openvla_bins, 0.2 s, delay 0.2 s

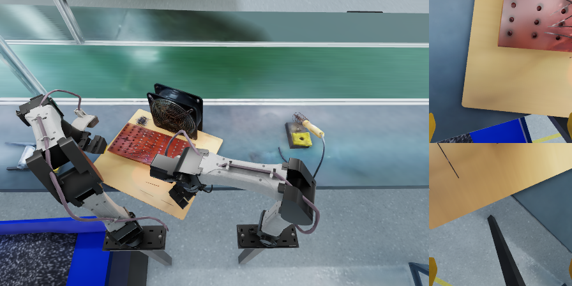R -63 140 767, 0 30 95, 70 -68 22, 94. L -445 16 840, 13 39 91, 97 15 -20, 94. Camera 872, 2 -53 -85

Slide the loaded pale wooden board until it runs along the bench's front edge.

120 137 134 126 127 121 255 125 132 134 126 130 130 255
